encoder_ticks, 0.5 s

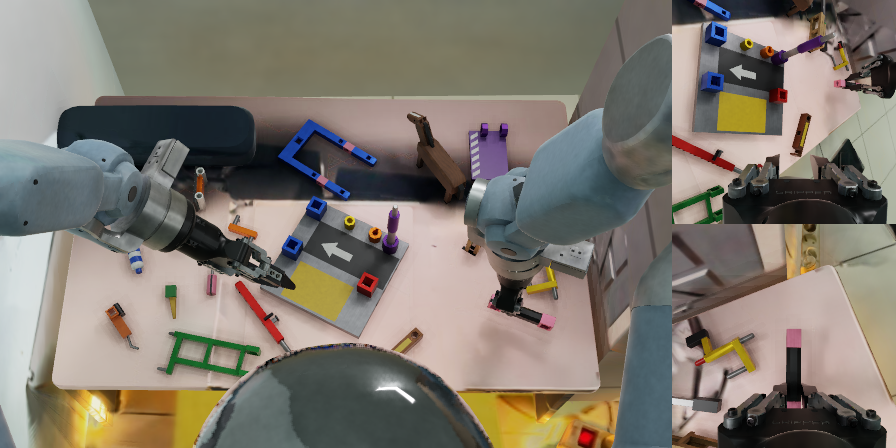R joints 46 72 -139 92 -80 25 8, 400 -294 46, -5 -14 -99, -88 48 -3, 16. L joints -49 -73 132 -83 -139 24 39, 429 33 163, -19 -65 -74, -41 -63 66, 34. Camera 5 8 1215, 43 -5 -90, -11 -99 0
2575,2865,466,3100,1133,2331,2134,16,1490,1222,3549,1106,472,2317,2493,34

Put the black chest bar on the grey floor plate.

2620,2879,492,3252,1054,2275,1970,0,1490,1222,3549,1106,472,2317,2493,34
